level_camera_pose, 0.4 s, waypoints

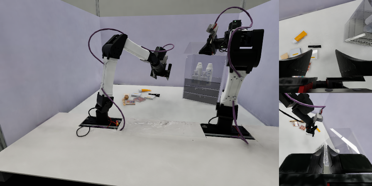R 374 43 935, -76 13 64, 49 -54 69, 9. L 165 236 1064, 39 49 78, 89 0 -45, 85. Camera 403, 0 32 95, 100 0 0
R594511484424513564549446569009 L541559516539549578589500455085

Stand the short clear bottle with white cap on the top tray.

R594529485428509569535420548000 L519572518531565569591501459086
